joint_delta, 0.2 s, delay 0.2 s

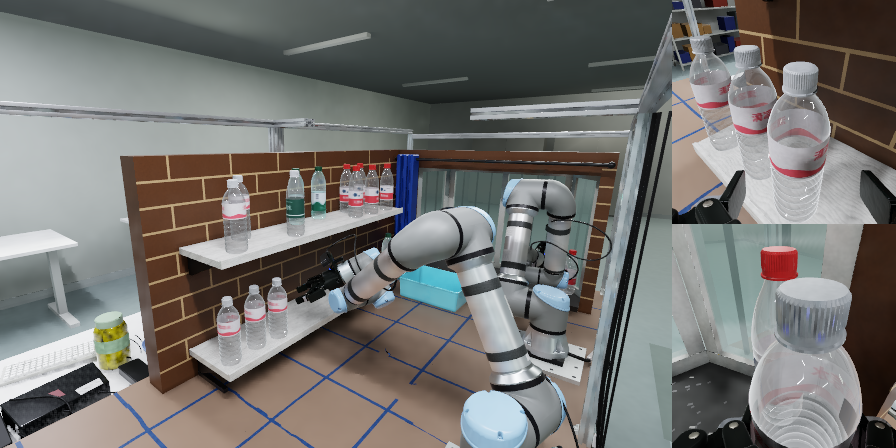R joints 5 -67 139 -218 -124 22, 27 -901 171, -52 -73 -44, -82 58 0, 65. L joints -108 -119 -102 -3 141 -38, 686 236 259, 67 62 -42, 68 -74 0, 88. Camera -125 1032 774, 61 -76 -22, -78 -62 0

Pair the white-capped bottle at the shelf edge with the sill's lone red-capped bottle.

R480518495486489505460
